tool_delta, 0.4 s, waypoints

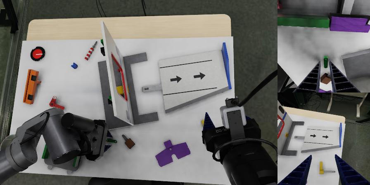R 120 655 84, -17 67 73, 97 0 23, 57. L -210 842 17, 16 99 -3, 14 1 99, 23. Camera 856, -13 97 21, 99 13 0

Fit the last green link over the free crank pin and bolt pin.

R500500500500500500501 L498501501500500500496
